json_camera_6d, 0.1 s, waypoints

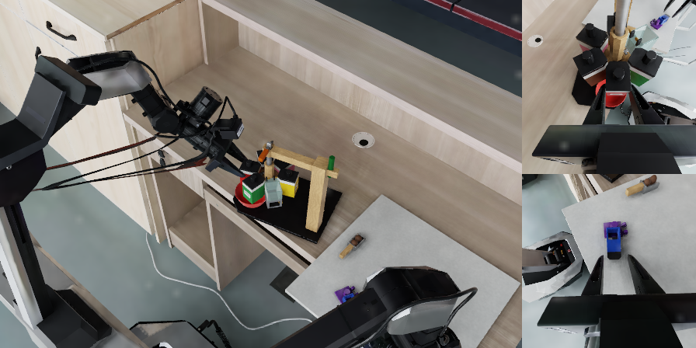R 215 306 1110, -30 -19 93, 93 -27 24, 38. L -41 -14 1257, 77 58 25, -31 70 -64, 34. Camera 1073, 0 -66 -75
{"right": {"position": [0.215, 0.306, 1.110], "rotation": [-0.206, -0.943, -0.261, 0.932, -0.270, 0.241], "gripper": 0.038}, "left": {"position": [-0.041, -0.014, 1.257], "rotation": [0.550, -0.417, -0.724, -0.314, 0.700, -0.642], "gripper": 0.034}}

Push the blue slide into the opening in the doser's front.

{"right": {"position": [0.209, 0.305, 1.122], "rotation": [-0.211, -0.943, -0.259, 0.931, -0.274, 0.241], "gripper": 0.038}, "left": {"position": [-0.041, -0.014, 1.257], "rotation": [0.545, -0.416, -0.727, -0.317, 0.701, -0.639], "gripper": 0.000}}
